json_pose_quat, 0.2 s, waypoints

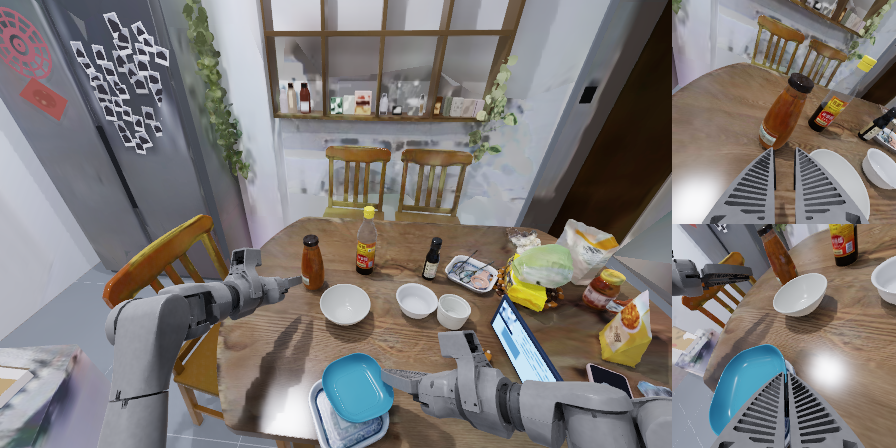R 357 -82 92, 50 59 -64, 38 -81 -45, 2. L 592 142 133, 74 -39 -55, -19 -91 38, 26. Base. Camera 51 27 671, 84 0 -55, 0 -100 0
{"right": {"position": [0.357, -0.082, 0.092], "rotation": [0.288, -0.898, -0.108, -0.315], "gripper": 0.002}, "left": {"position": [0.592, 0.142, 0.133], "rotation": [0.217, 0.879, -0.006, 0.424], "gripper": 0.026}, "base": [0.000, 0.000, 0.000]}

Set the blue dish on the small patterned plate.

{"right": {"position": [0.342, -0.068, 0.078], "rotation": [0.300, -0.892, -0.112, -0.320], "gripper": 0.000}, "left": {"position": [0.591, 0.142, 0.133], "rotation": [0.218, 0.880, -0.006, 0.421], "gripper": 0.025}, "base": [-0.001, 0.000, -0.001]}
